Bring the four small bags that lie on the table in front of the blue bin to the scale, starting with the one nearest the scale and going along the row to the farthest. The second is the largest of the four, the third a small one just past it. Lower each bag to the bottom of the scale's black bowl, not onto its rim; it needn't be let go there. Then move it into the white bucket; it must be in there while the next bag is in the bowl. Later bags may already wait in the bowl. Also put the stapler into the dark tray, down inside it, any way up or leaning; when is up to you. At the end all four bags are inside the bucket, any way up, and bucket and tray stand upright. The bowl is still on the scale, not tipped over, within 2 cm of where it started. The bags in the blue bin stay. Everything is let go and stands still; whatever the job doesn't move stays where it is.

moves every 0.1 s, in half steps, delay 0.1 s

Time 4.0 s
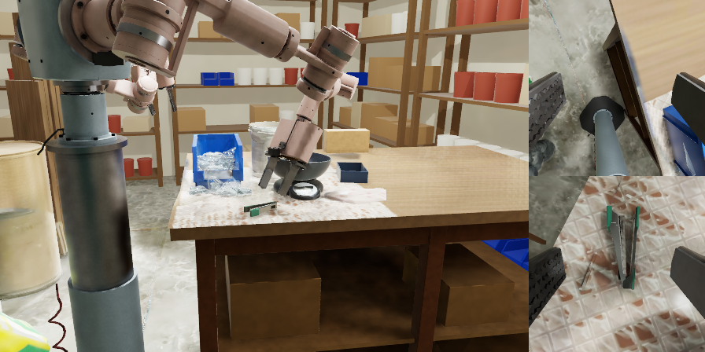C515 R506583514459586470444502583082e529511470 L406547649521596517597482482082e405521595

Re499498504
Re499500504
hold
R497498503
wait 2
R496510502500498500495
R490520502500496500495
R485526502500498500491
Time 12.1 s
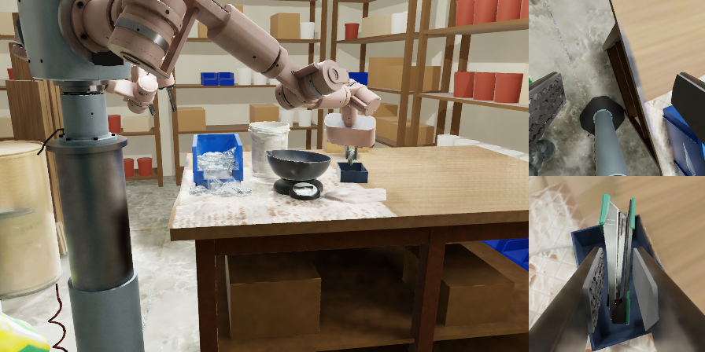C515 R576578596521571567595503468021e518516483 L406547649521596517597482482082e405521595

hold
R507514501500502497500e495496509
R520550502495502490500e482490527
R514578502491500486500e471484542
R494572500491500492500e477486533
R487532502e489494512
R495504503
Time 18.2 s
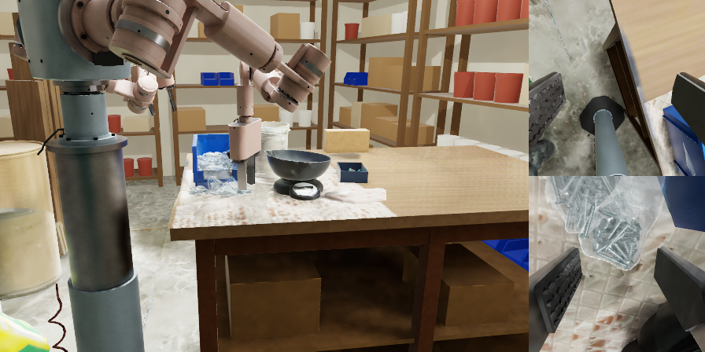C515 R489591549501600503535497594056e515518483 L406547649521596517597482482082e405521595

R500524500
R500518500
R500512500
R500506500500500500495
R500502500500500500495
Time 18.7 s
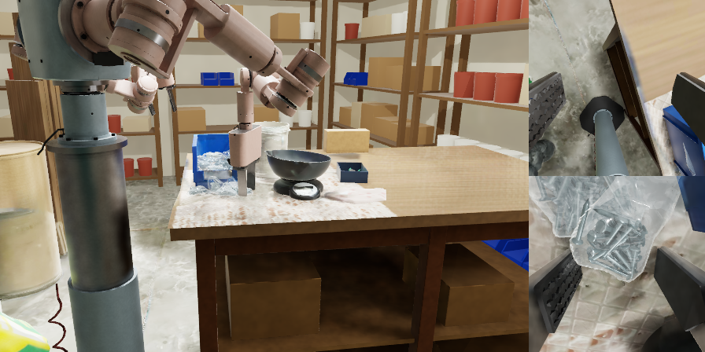C515 R489595549501600503535497594055e515520482 L406547649521596517597482482082e405521595

R500500500500500500495
R500500500500500500495
R500500500500500500495
R500500500500500500495
R500500500500500500495
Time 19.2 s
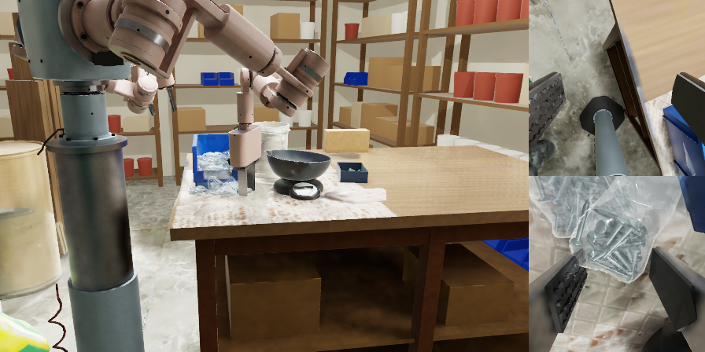C515 R489595549501600503535497594047e515520482 L406547649521596517597482482082e405521595

R500500500500500500495
R500500500500500500495
R500500500500500500495
R500500500500500500495
R500500500500500500495
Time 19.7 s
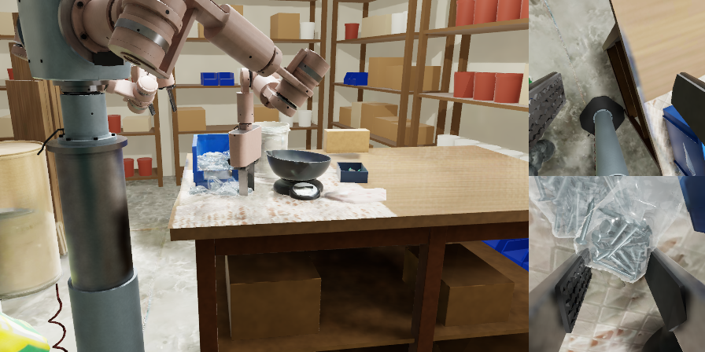C515 R489595549501600503535497594040e515520482 L406547649521596517597482482082e405521595

R500500500500500500495
R500500500500500500495
R500500500502500501495
R500500500500500500495
R500500500500500500495
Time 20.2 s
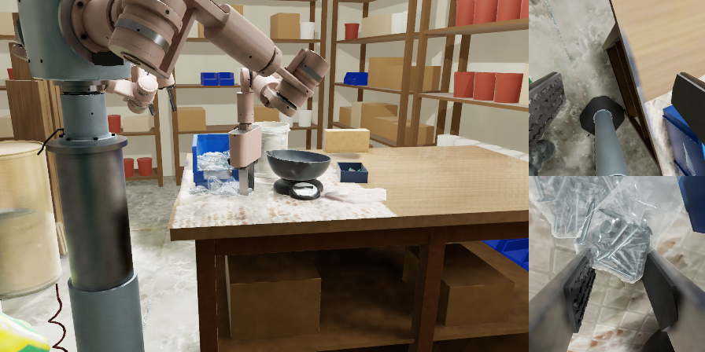C515 R489595549500600503535497594035e515520482 L406547649521596517597482482082e405521595

R500500500500500500495
R501500498500500500495
R500500500500500500495
R500500500500500500507
R497484495
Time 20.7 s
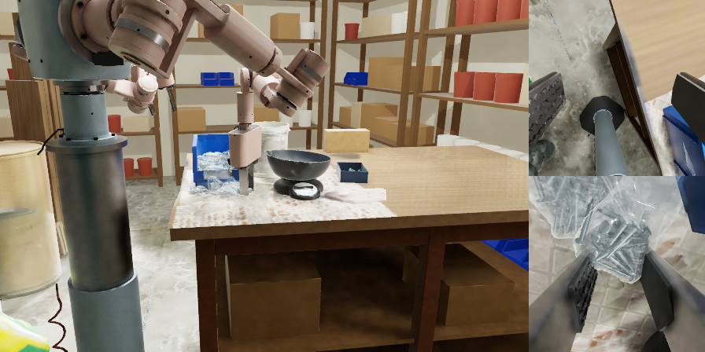C515 R489595549501600503535497594032e515520482 L406547649521596517597482482082e405521595

R494468489
R498450490
R502436494
R510430501502506501500
R514430505502512501500
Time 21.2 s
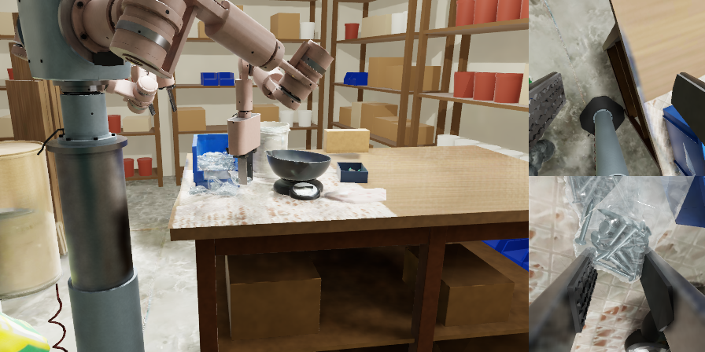C515 R488585547500600503535497594032e517516483 L406547649521596517597482482082e405521595

R519430506504522501500
R520430507504530501500
R526434510503532503500
R528436514505532504500
R538442517505534504500
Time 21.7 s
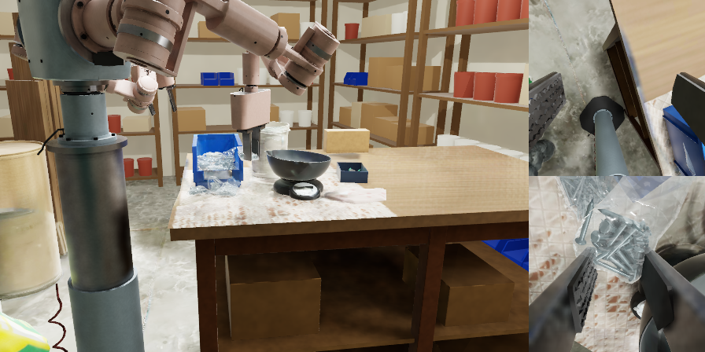C515 R493567549499600506556496582032e520508484 L406547649521596517597482482082e405521595

R545448518503534503500
R550454522503534503500
R551458524503534503500
R548464521503530503500
R542468519504524501500
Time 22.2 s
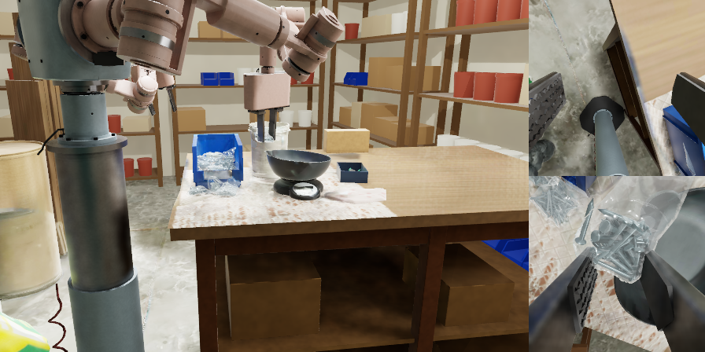C515 R505555554499600509579496561032e522501485 L406547649521596517597482482082e405521595

R523482510503514500500
R506494502
hold
hold
R521532516502510504500e498516496
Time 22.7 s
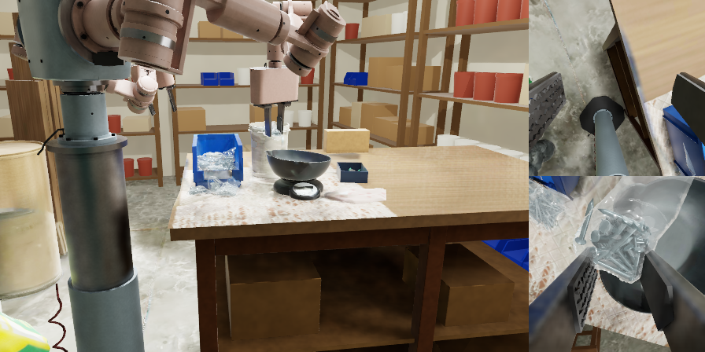C515 R509552556499599510584495554032e522501485 L406547649521596517597482482082e405521595

R569606540505532507500e494552489
R608670534503548505500e489576482
R595658507500540503500e489568482
R541576493499518502500e495534490
R508518497
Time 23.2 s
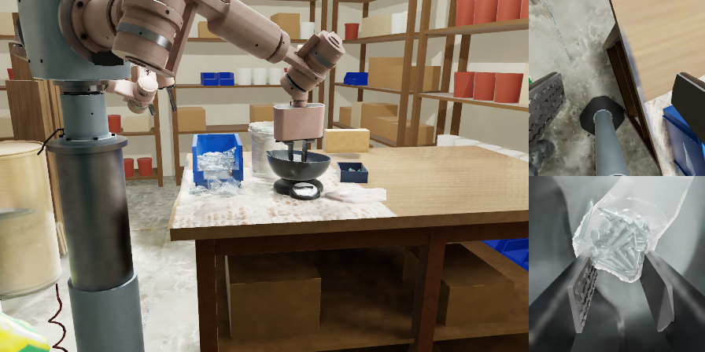C515 R528581560500599512596497528032e521510482 L406547649521596517597482482082e405521595

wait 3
R499500502
R500504500
R500506500
R500504500
hold
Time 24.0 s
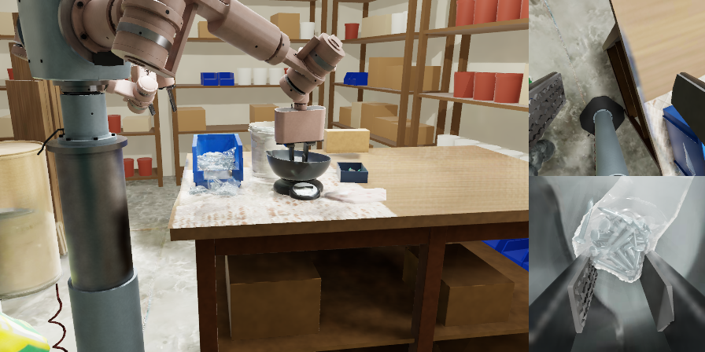C515 R528581561499599513596497528032e520511482 L406547649521596517597482482082e405521595

R500504500
R500506500
R500506500
R500504500
R500504500
R500506500
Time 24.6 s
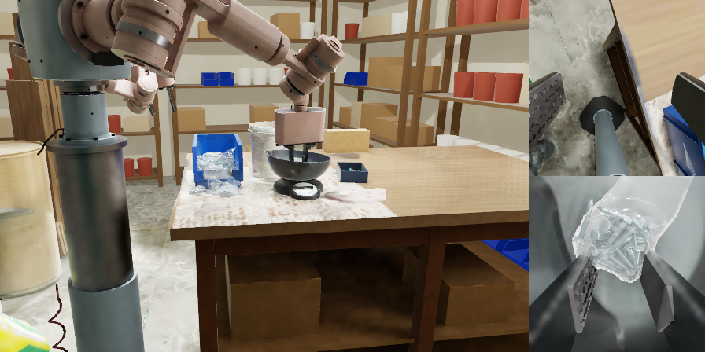C515 R528582561499599513596497528032e520512482 L406547649521596517597482482082e405521595

R500506500
R500506500
R500500500
R500500500
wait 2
R494478510
R487452521
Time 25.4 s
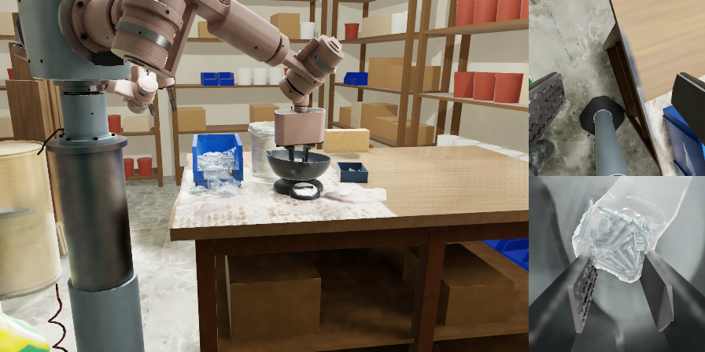C515 R528583561499599513596497528032e520511483 L406547649521596517597482482082e405521595

R480424535506508500500
R474408544510518501500
R471410551511522502500
R468414557513522501500
R460420566513520501500
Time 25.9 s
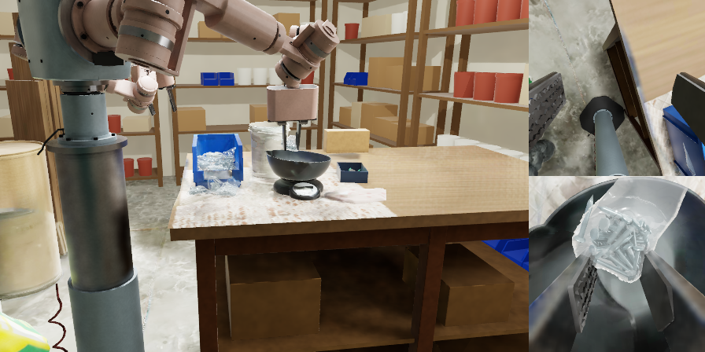C515 R522564571500598519599497514032e517503489 L406547649521596517597482482082e405521595

R458426572511520502500
R454432577513522503500
R452436575513522501500
R450438578513522501500
R450438581513520501500
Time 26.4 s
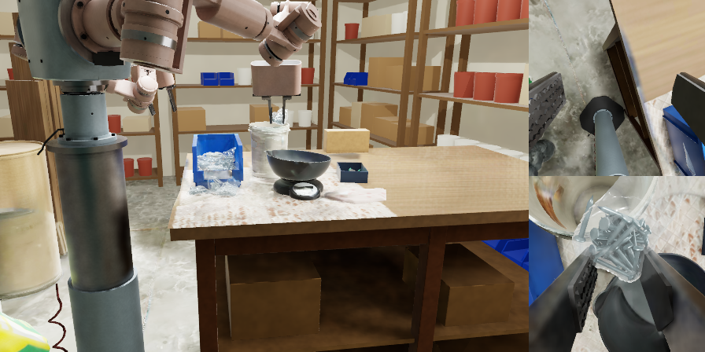C515 R511546590504596529600498492032e507492500 L406547649521596517597482482082e405521595

R456444571510518501500
R460454558509516502500
R477472533506508500500
R492490509
hold
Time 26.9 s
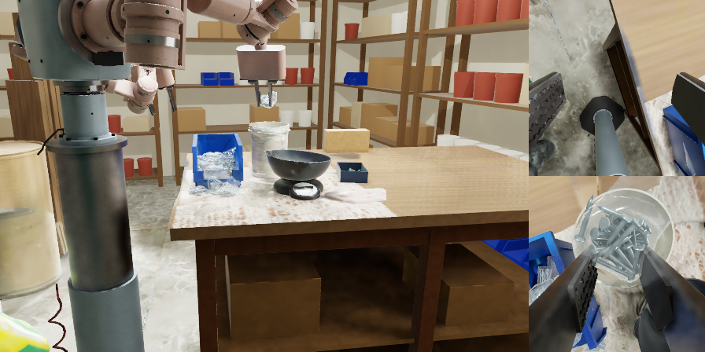C515 R502535603508593535598500479032e495482509 L406547649521596517597482482082e405521595

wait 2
R503518508e499512502
R509566524504500501500e490542505
R513620533506502502500e483576504
R512652529e472588505
R502650515500502500500e469582502
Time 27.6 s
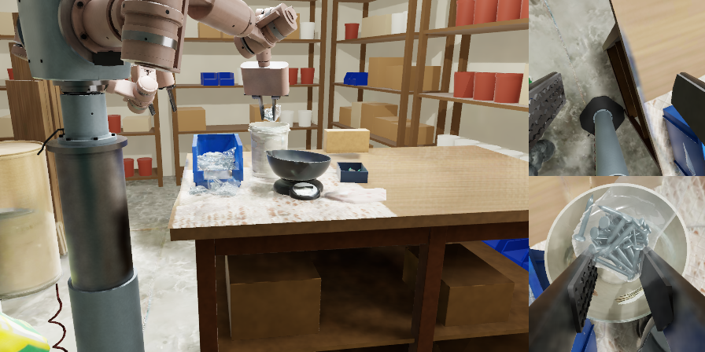C515 R506552609508592538598500478032e493490509 L406547649521596517597482482082e405521595

R492606506e480560498
R494546500e493528496
R497508500
hold
hold
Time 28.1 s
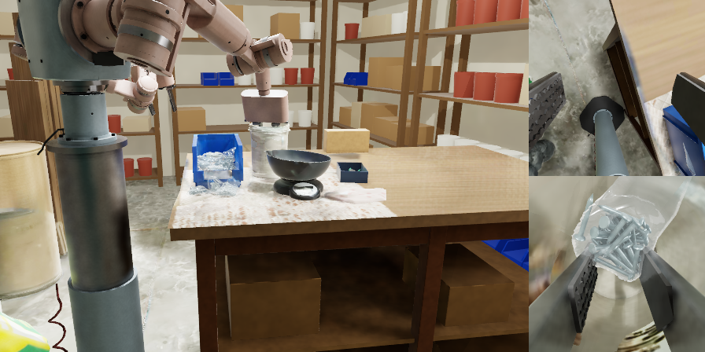C515 R506570610508592537597500477032e488500510 L406547649521596517597482482082e405521595

hold
hold
R500500500500500500514
R500500500500500500509
hold
hold
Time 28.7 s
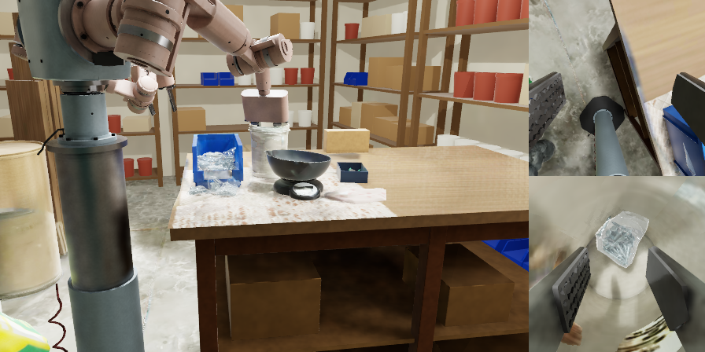C515 R506570610508592537597500477042e488500510 L406547649521596517597482482082e405521595

hold
hold
hold
R500474500
R498446499
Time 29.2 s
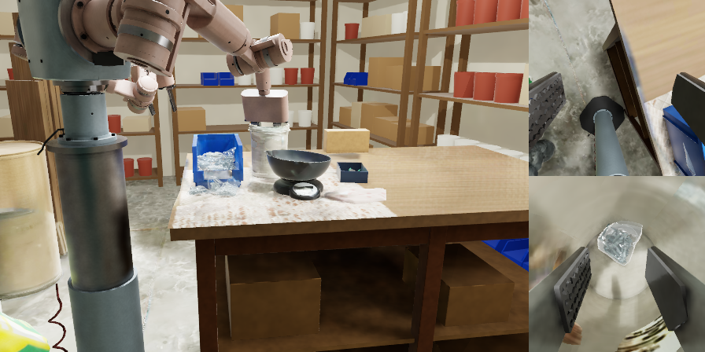C515 R506569610509592537597500477042e489499510 L406547649521596517597482482082e405521595

R500414497
R500396494
R494398468498496499500
R488414441496492499500
R486430422493490499500e554506472
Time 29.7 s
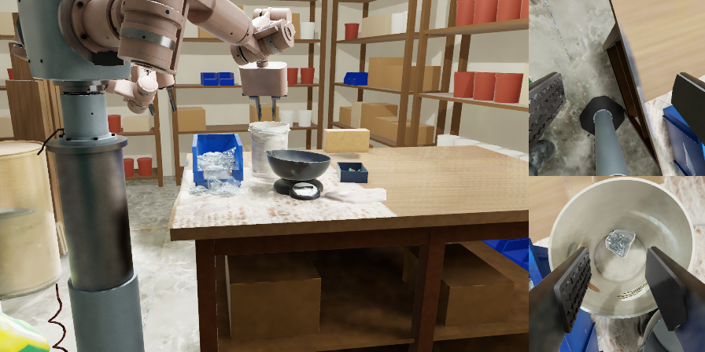C515 R503544603508593536598500481042e493493509 L406547649521596517597482482082e405521595

R483436416492490501500e554498472
R486440410492490501539
R486442410492490501539
R484442412492490501516
R481440409490490499500
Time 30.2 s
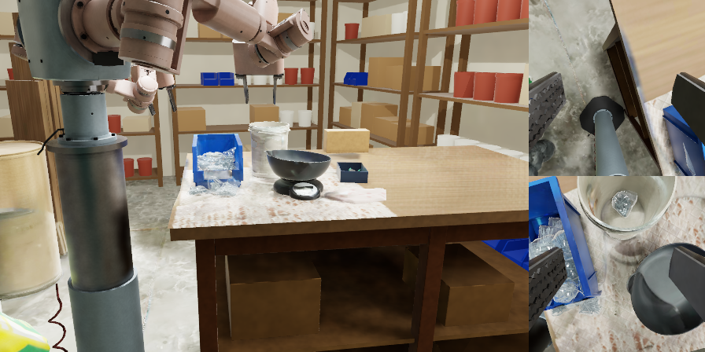C515 R499530582504596529599500489080e503493504 L406547649521596517597482482082e405521595

R485448420493490499500
R487454433494492500500e527474484
R494476465e518480489
R501492490
hold
